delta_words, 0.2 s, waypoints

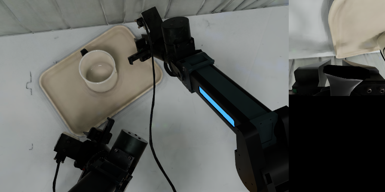R -11 721 369, -56 61 57, -80 -21 -56, 26. L -154 721 87, -55 69 48, -44 25 -86, 28. Camera 759, 0 96 27, 100 0 0

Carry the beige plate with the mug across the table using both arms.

R left 4 down 5 away 1 tipaway 1 ccw 1 open 1 L left 2 up 1 near 2 tipaway 1 ccw 1 tipleft 1 close 1
